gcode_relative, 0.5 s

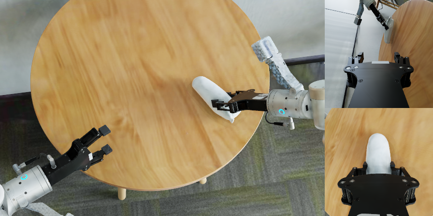R 556 -135 42, 36 65 -67, 50 -74 -46, 40. L 448 142 132, 53 -83 -19, -25 6 -97, 68. Camera 178 40 1056, 34 -3 -94, -8 -100 0

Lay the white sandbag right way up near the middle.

T1 G91 G1 X-24.5 Y32.5 Z19.8 A-13.9 B-13.9 C7.8 S21.8
T2 G91 G1 X0.0 Y0.0 Z0.0 A0.0 B0.0 C0.0 S69.5
